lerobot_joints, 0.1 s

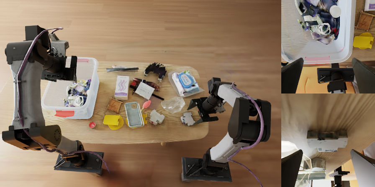R joints -4 98 60 -57 -11 69, 257 -263 45, -7 20 -98, -96 -29 1, 87. L joints 11 84 109 -88 6 11, 269 354 308, 47 0 -89, -1 -100 0, 87. Camera -137 3 865, 54 3 -84, 6 -100 0
{"right_j1.pos": -4.1, "right_j2.pos": 98.1, "right_j3.pos": 59.7, "right_j4.pos": -56.8, "right_j5.pos": -11.0, "right_j6.pos": 69.0, "right_grip.pos": 100, "left_j1.pos": 11.5, "left_j2.pos": 84.4, "left_j3.pos": 109.4, "left_j4.pos": -87.7, "left_j5.pos": 5.6, "left_j6.pos": 10.8, "left_grip.pos": 100}

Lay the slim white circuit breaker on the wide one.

{"right_j1.pos": -3.3, "right_j2.pos": 98.1, "right_j3.pos": 58.7, "right_j4.pos": -55.7, "right_j5.pos": -11.0, "right_j6.pos": 69.7, "right_grip.pos": 100, "left_j1.pos": 11.5, "left_j2.pos": 84.4, "left_j3.pos": 109.4, "left_j4.pos": -87.7, "left_j5.pos": 5.6, "left_j6.pos": 10.8, "left_grip.pos": 100}
